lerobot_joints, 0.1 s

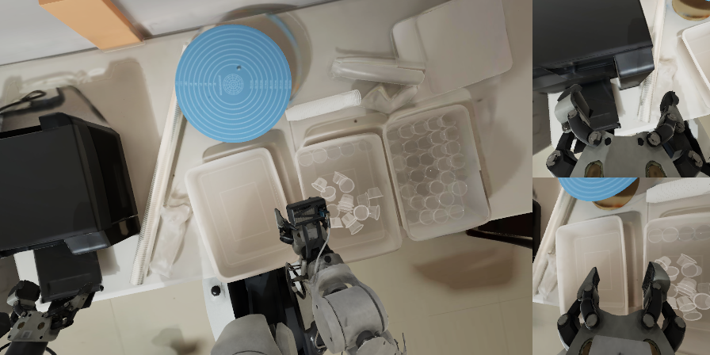R joints -98 -71 84 -137 -72 23 72, 378 -205 161, 68 13 -72, -1 -98 -19, 79. L joints 110 -80 -121 -133 52 -29 -61, 353 342 195, 77 -22 -60, -27 -96 0, 120. Camera 481 -164 710, -4 0 -100, -25 -97 0
{"right_j1.pos": -97.6, "right_j2.pos": -70.9, "right_j3.pos": 84.2, "right_j4.pos": -136.6, "right_j5.pos": -71.9, "right_j6.pos": 23.3, "right_j7.pos": 72.3, "right_grip.pos": 66, "left_j1.pos": 109.7, "left_j2.pos": -79.6, "left_j3.pos": -120.9, "left_j4.pos": -132.8, "left_j5.pos": 52.0, "left_j6.pos": -29.0, "left_j7.pos": -61.4, "left_grip.pos": 100}

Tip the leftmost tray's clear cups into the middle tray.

{"right_j1.pos": -97.4, "right_j2.pos": -70.4, "right_j3.pos": 84.0, "right_j4.pos": -136.6, "right_j5.pos": -72.2, "right_j6.pos": 23.4, "right_j7.pos": 72.3, "right_grip.pos": 67, "left_j1.pos": 109.7, "left_j2.pos": -79.6, "left_j3.pos": -120.9, "left_j4.pos": -132.8, "left_j5.pos": 52.0, "left_j6.pos": -29.0, "left_j7.pos": -61.4, "left_grip.pos": 100}
